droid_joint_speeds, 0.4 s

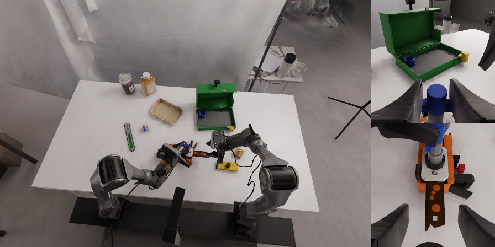R joints 23 93 -47 54 55 -113, 263 -123 132, 5 68 -73, 100 -7 0, 53. L joints -66 103 -30 -36 -64 11, 270 -11 144, 82 -55 -16, -55 -83 0, 26. Camera -150 -30 1059, 51 2 -86, 6 -100 1

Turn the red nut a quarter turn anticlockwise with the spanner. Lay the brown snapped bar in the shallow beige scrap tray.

[0.01, 0.07, 0.03, -0.29, -0.18, 0.10, 0.48, 0.00, 0.00, 0.01, 0.01, -0.01, 0.00, 0.45]
